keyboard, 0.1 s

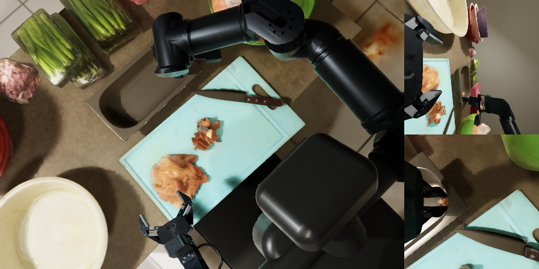R -76 981 364, -1 100 10, 10 10 -99, 21. L -120 873 -38, -53 24 81, 84 1 55, 107. Camera 1012, 0 99 16, 100 0 0

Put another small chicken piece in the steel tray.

R> z11
